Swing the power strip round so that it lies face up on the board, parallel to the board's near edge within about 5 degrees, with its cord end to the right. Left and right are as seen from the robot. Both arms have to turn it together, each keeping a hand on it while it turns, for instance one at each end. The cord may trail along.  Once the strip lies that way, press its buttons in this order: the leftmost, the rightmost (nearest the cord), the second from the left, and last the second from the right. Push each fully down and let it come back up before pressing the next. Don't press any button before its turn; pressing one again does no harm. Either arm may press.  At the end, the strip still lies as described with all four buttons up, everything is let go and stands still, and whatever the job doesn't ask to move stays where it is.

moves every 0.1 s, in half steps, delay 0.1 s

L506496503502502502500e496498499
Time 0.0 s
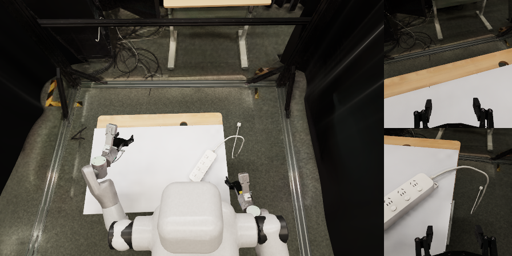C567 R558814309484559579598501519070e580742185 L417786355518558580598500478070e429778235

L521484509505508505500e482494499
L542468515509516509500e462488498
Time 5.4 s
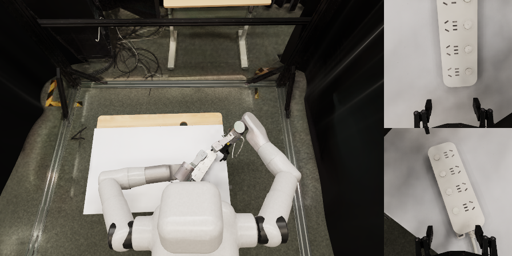C567 R536823340458583465437500577070e596740296 L500822305507599508581499441070e418751289

R493500519505482497500 L506506499497498504500
R493504515502482498500 L509508497495498503500
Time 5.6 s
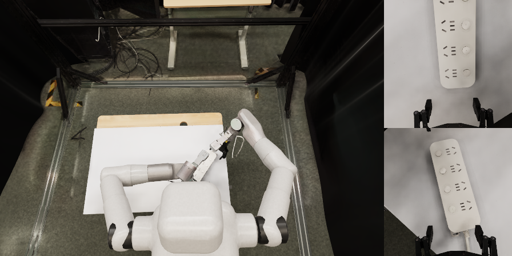C567 R535823342462585463431500572070e592738301 L501823305505600507581499441070e420749292

R492504515502482498500 L509510493495498503500e521468532
R493504515503484496500 L509510495495498503500e520458538
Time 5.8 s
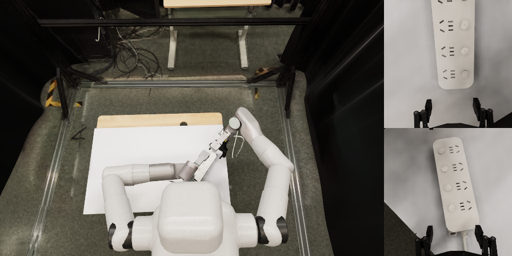C567 R535824343464585461426500568070e588736303 L502824303505600505581499442070e422748293

R494502509502490498500 L501504504
R494500509502490498500 L502504502497498504500
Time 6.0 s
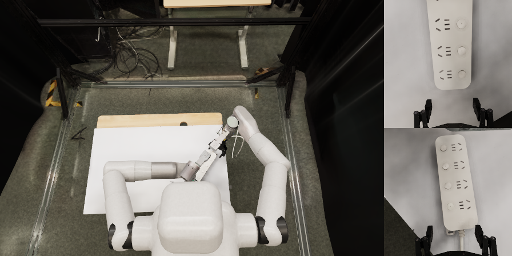C567 R534824345467586460423500564070e585735305 L503825303503600504582499442070e424744297

R494504509502486498500 L505506497e519472523
R492504511502486498500 L507506497497498504500e520466528
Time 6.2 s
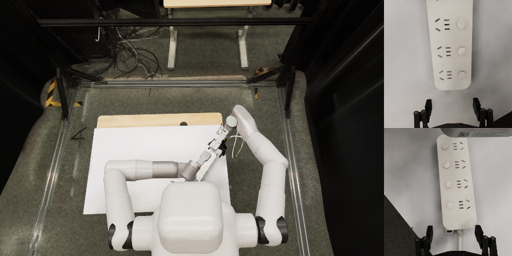C567 R534825345469586459420500561070e582735306 L503825303503600502582499443070e425743298

R495500507502494498500 L501502504
L501502504
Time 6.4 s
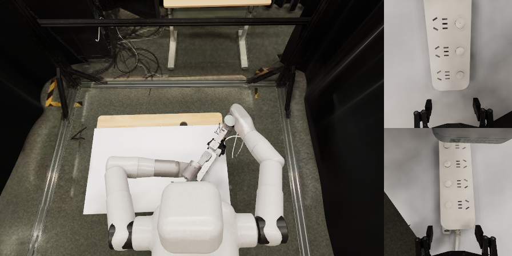C567 R533825346471586459418500557070e579734308 L504826302501600502582500443070e427740300

hold
hold
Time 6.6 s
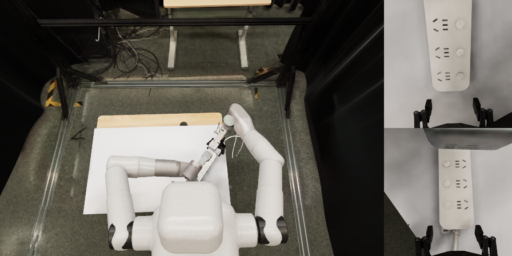C567 R533825346471586459418500557070e579734308 L504826303501600502582500443070e427740301

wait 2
R498502510 L502500502
R495504519 L503500507498496498500
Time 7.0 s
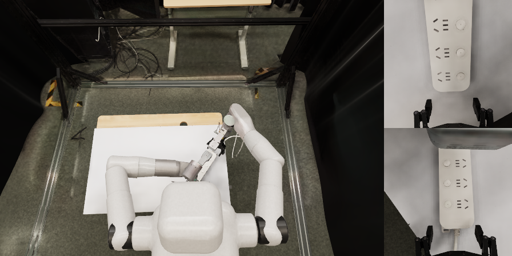C567 R534825347471587459418500557070e578734308 L504826303501600502582500443070e427740301

R492514511 L503512505
R494524501 L499526504e509490508
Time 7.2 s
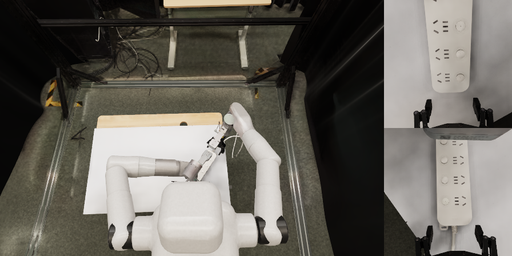C567 R533825349471587459418500558070e575734309 L504826303502600501583499444070e428740301

R493530493 L498534500e513490508
R493532491e462512500 L497532506
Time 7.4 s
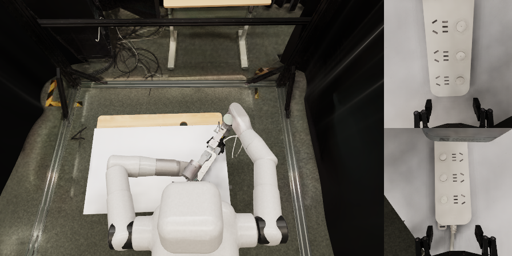C567 R533828349471587460418500557070e572735309 L504829303503600500583498444070e428739301

R490530488e470508499 L501528508
R494526487 L505526507
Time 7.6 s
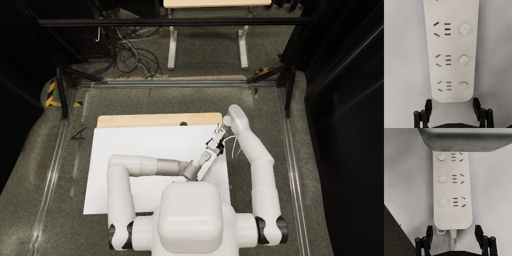C567 R532831348471587459418499558070e569736309 L504832304502600501583499444070e429739301

R492514489 L503516505
R494510489 L505508505
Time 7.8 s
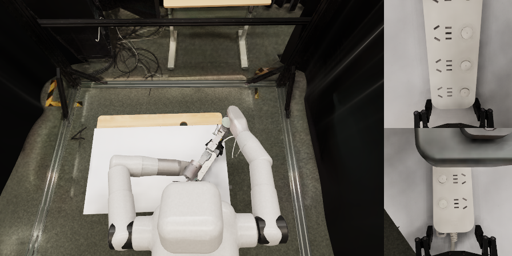C567 R532833347471587460418500557070e568736309 L505834305502600501583499445070e430740301

R492508489 L509506509
R494508487 L508506511
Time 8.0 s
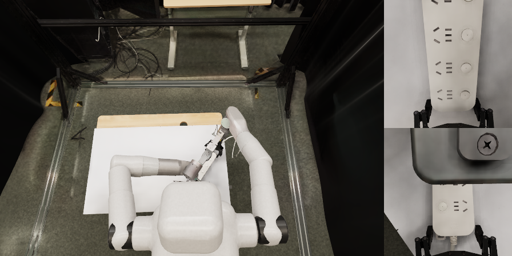C567 R531834346471587460418500557070e569736308 L505835306502600501583499444070e431740301

R498506489 L507504507
R497504491 L505502505
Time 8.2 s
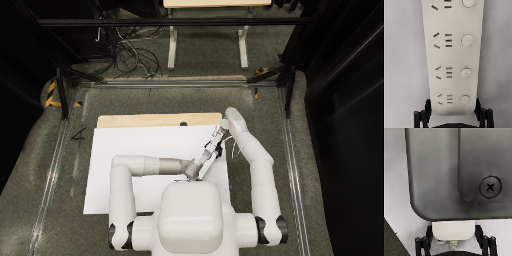C567 R530834345471587459418500557070e570736308 L506835307502600501583499444070e432740302

R496504489e501488506 L507502507
R494504489e503486507 L509502509
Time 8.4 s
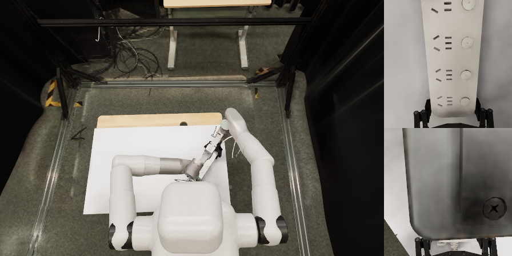C567 R529835345470586459418499558070e570736308 L507835307502600501583499444070e433741302

R503502494 L509500509
R498500498500498500495 L505500505500502500495
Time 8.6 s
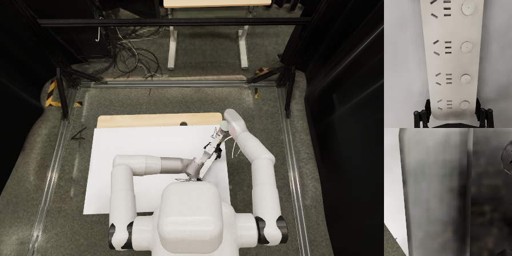C567 R529835344471587459418500557070e571735309 L507836308502600501583499444070e434741302

R498500498500498500495 L502500502500500500495
R498500498500500500494 L500500500500500500494
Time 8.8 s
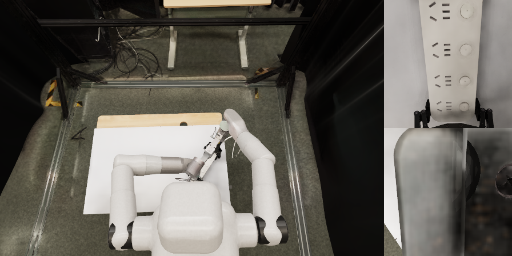C567 R529835344471587459418500557067e571734309 L508836309502600501583499444067e434741302

R498500498500500500494 L500500500500500500494
R498500498500500500495 L500500500500500500495
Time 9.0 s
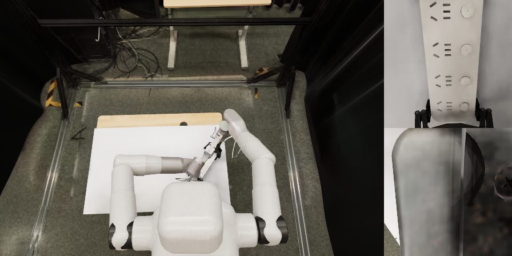C567 R529835344472587459418500557067e571734309 L508836309502600501583499444067e434741302

R498500498500498500495 L500500500502500500495
R498500498500498500507 L500500500500500500507
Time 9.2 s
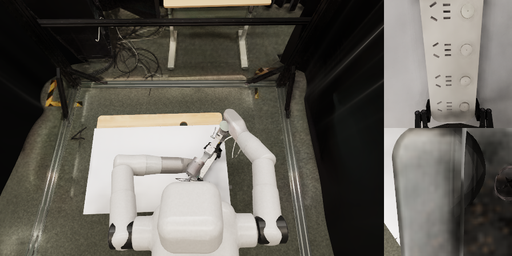C567 R529835344472587459418500557067e571734309 L508836309502600501583499444067e434741302

hold
hold
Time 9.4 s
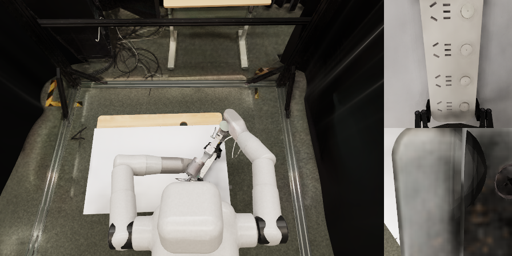C567 R529835344472587459418500557067e571734309 L508836309502600501583499444067e434741302

hold
hold
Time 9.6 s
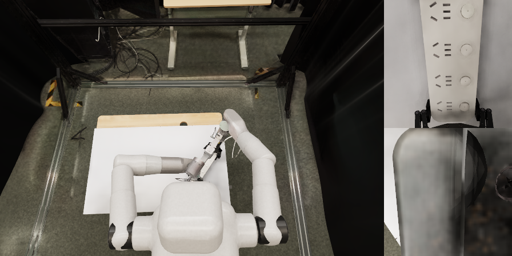C567 R529835343472587459418500557067e571734309 L508836309502600501583499444067e434741302

R503494496498508500500 L495494503500506500500
R507488493498514500500 L491488507500514500500
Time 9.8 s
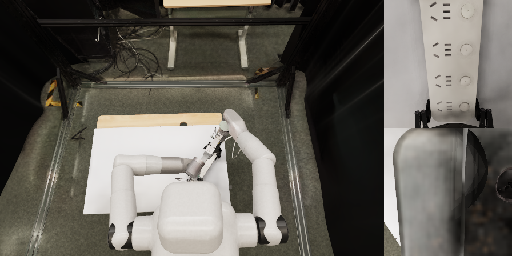C567 R529835343472587459418500557067e572734309 L508836309502600501582499443067e434740302

R511488492500522502500 L488488512502520500500
R514492490502526502500 L486494514502524500500
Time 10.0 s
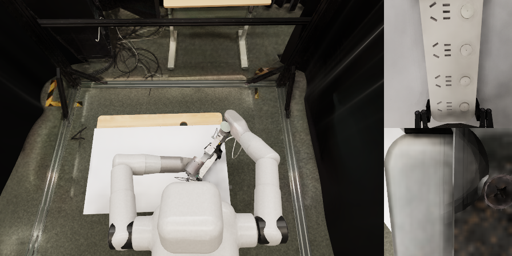C567 R530834342470587461422501562067e577732309 L506835309502600500579499438067e433739302

R516496486500528502500 L485496516502528500500
R519496485500530502500 L485496516500530498500
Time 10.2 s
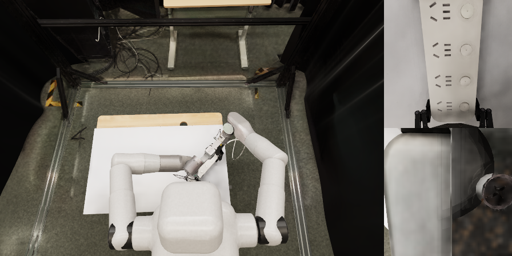C567 R531834341466587464428501569067e583730308 L505834310501600501572499431067e432738303

R517496483500534502500 L483498517500532500500
R517494481500536502500 L483498519500534500500
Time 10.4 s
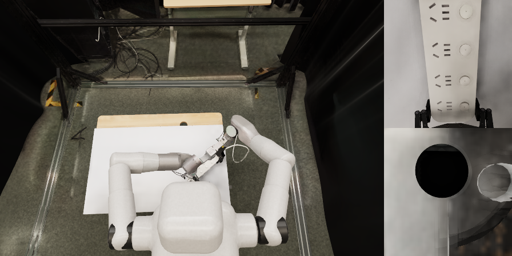C567 R533834339462587468436501577067e590729306 L503834312502600500564499423067e431736303

R517494481500538502500 L484498522500534500500
R516494478500538502500 L484498522500534500500e507458517
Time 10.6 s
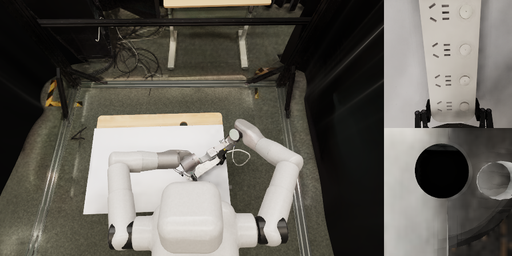C567 R535834336458587475450501586067e598727302 L501834315502600500550499413067e431734304

R514496476500538502500 L487500520500534500500e517444523
R514496478502536500500 L486498524502536502500
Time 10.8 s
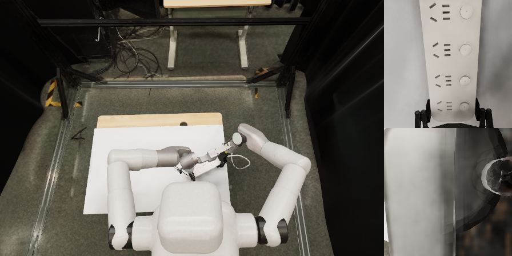C567 R536834334455587479459501591067e603726300 L500834316503600500542498409067e431731305

R512496478500534500500 L488498524502534502500
R509496479500530502500 L491498519500528502500
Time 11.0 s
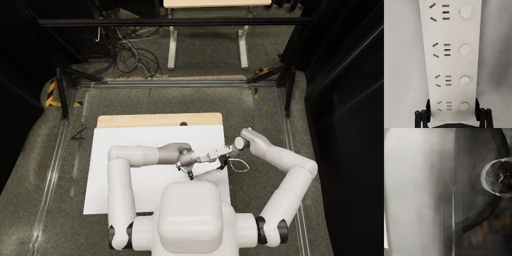C567 R537834331453587486473500596067e609725295 L499834319502600500527499404067e434725308

R508498487500520502500 L494498513500518502500e526454514
R508500491500516500500 L494500511502514500500e526458512
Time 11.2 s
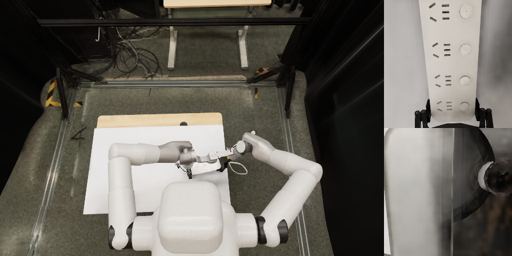C567 R537834329451587490480501598067e611725293 L499834320503600499520498402067e436722309

R505500493500518500500 L492500515502516502500
R508500491500518500500 L494500513502516502500
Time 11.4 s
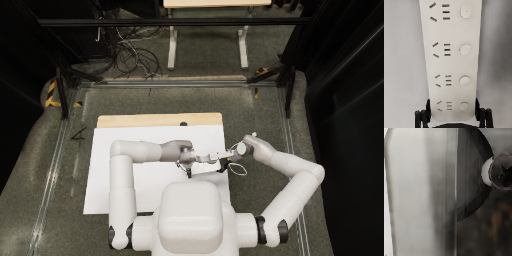C567 R537834329451587492485500599067e613725292 L498834321502600499516499401067e438719310

R507500495500512500500 L496500510502510500500
R507504495500510500500 L495504507500510500500
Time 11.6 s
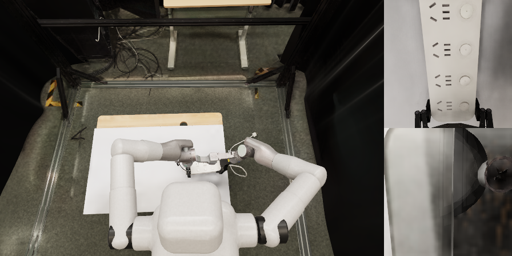C567 R537834328450587495489500599067e614725290 L498834322502600499511499401067e439717310

R507506493500514500500 L494506509500512502500
R507506493500512498500 L497506508500510502500
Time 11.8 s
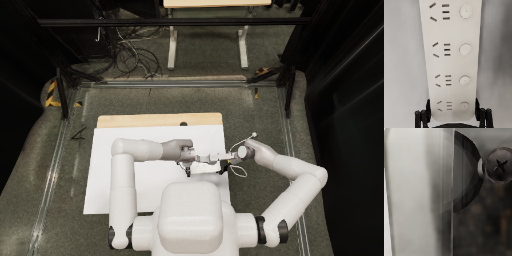C567 R537834327450586496493500600067e615725289 L498835323502600499507499400067e440716310

R506502499500508498500 L497502504e496506499
R506500503 L495500503e492508499
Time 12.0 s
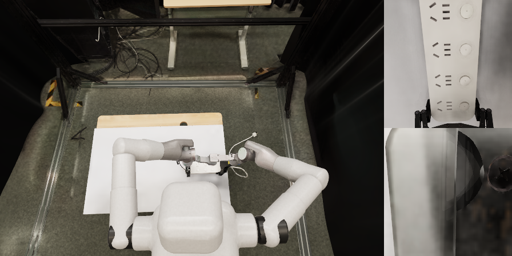C567 R538834326450587499497500600067e616725288 L498835324502600499503499400067e441716310

R506500501
R506502501 L496502499
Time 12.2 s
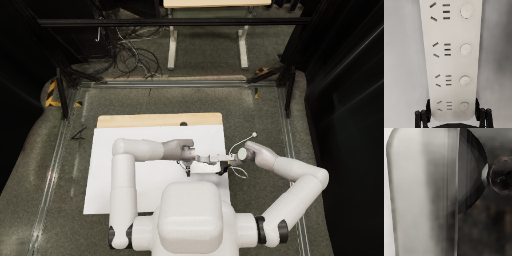C567 R538834326450587499497500600067e616725288 L498835324502600499503499400067e440717310

R506502503 L496502499
R504502503
R504500503
R504500503
R506500503
R504502503
R504502503
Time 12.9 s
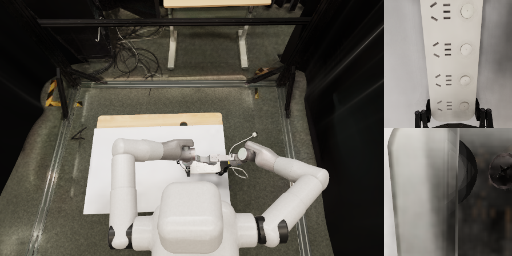C567 R538834326450587499497500600067e616725288 L498835324502600499504499400067e440717310

R504502503
R504502503500500500514 L498500500500500500514
R504502503
hold
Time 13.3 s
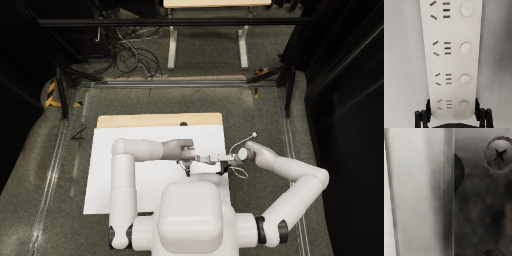C567 R538835327450587499498500600068e616725288 L498835324502600499504499400068e440717310

R496498497 L504498499
R496498497
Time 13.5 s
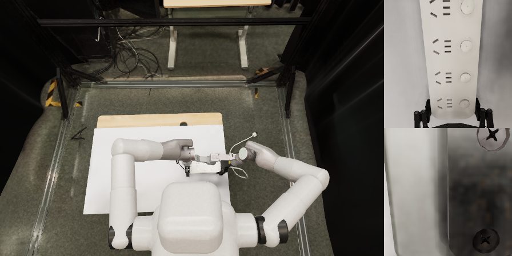C567 R539835327450587499498500600069e616725288 L497835324502600499504499400069e440717310

R496498497
R510486500 L502488500
R524474500 L502476500
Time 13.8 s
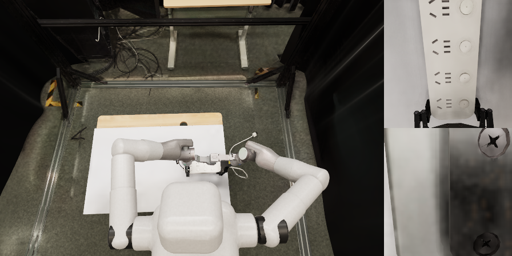C567 R539834326450587498498500600069e616725287 L497835324502600499504499400069e440717310

R544460505 L500468502
R554452505 L500466500
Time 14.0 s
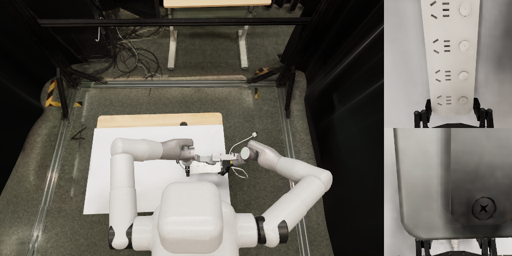C567 R541831326450587498497501600069e619723286 L498833324502600499503499400069e439715310

R556454507 L500468500502500500500
R560458508 L505482497502502500460
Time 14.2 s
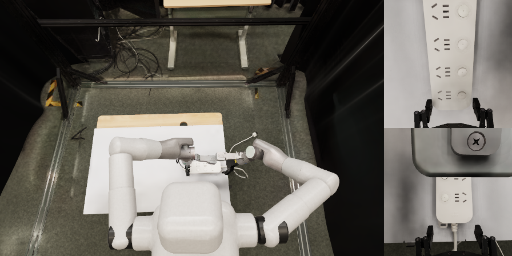C567 R548826326450587498497501600069e622718282 L498829323502600500503500400069e438713310

R564460506 L507496493500502500460
R568462507 L508502489500500500460
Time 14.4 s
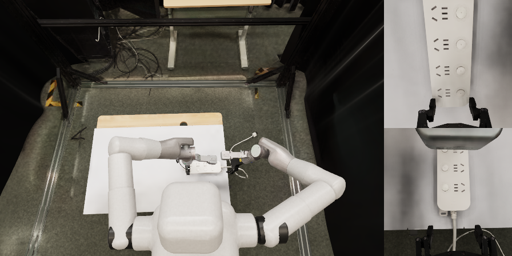C567 R554822326450587498497501600069e625716278 L498828323502600500503500400038e438712310

R545476507 L508502491500500500461
R543474507 L508502487500500500473
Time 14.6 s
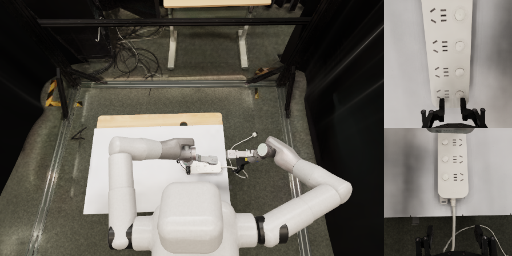C567 R558819326450587498497501600069e627714276 L499828323502600501503500400019e438713310

R552464504 L508502487500500500490
R563458508 L508504485
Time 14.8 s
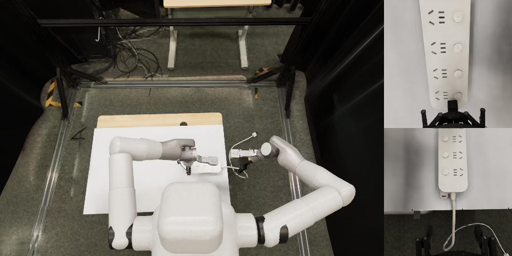C567 R564816326450587497497501600069e629712272 L500828321502600501503501400000e439713310

R539472508 L506502491
R533476509e510498475 L503502492e510494502
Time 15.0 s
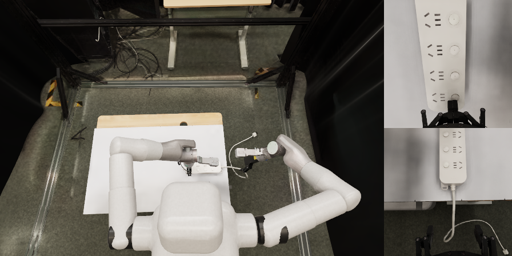C567 R568813327450587498497501600069e630710270 L500828321502600501503501400000e439714310

R532472503e510498475 L503502494e512492502
R534474501 L502500498
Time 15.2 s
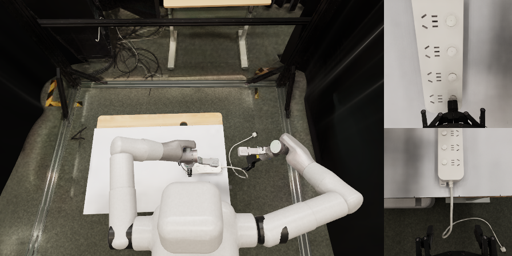C567 R571810327450587498497500600069e631710268 L500829320502600500503500400000e440713311

R528480501
R521482505
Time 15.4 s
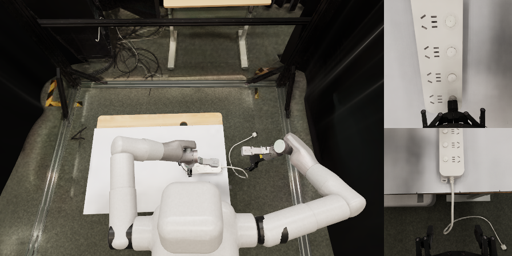C567 R574808327450587498497501600069e631709265 L501829320502600500503500400000e440713311

R517484505
R513486504
